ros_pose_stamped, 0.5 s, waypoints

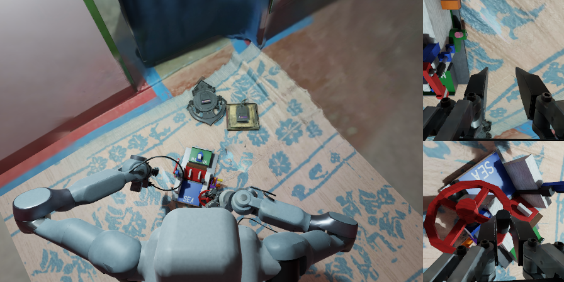R 262 1 229, 25 50 -83, 61 59 53, 15. L 383 268 220, 24 -5 -97, 23 97 0, 29. Camera 48 -24 1555, 35 0 -94, 0 -100 0
right_pose: {position: {x: 0.2622, y: 0.0008, z: 0.2289}, orientation: {x: 0.351, y: 0.890, z: 0.289, w: 0.027}}
right_gripper: {position: 0.0146}
left_pose: {position: {x: 0.3832, y: 0.2681, z: 0.2204}, orientation: {x: 0.114, y: 0.986, z: -0.012, w: 0.122}}
left_gripper: {position: 0.0285}

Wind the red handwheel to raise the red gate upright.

right_pose: {position: {x: 0.2356, y: -0.0481, z: 0.2114}, orientation: {x: 0.353, y: 0.890, z: 0.288, w: 0.028}}
right_gripper: {position: 0.0000}
left_pose: {position: {x: 0.3833, y: 0.2682, z: 0.2205}, orientation: {x: 0.113, y: 0.986, z: -0.012, w: 0.122}}
left_gripper: {position: 0.0292}
